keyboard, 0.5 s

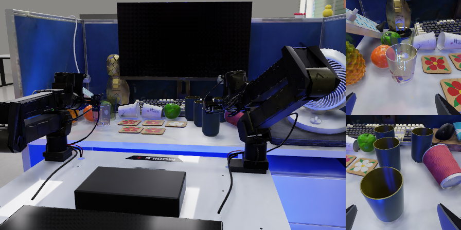R 182 238 1117, -12 31 94, 99 2 12, 88. L -330 233 1177, 14 23 96, 99 5 -15, 88. Camera 362, 0 23 97, 100 0 0

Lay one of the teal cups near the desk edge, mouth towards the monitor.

R> a11 w3 k1 q4 l1
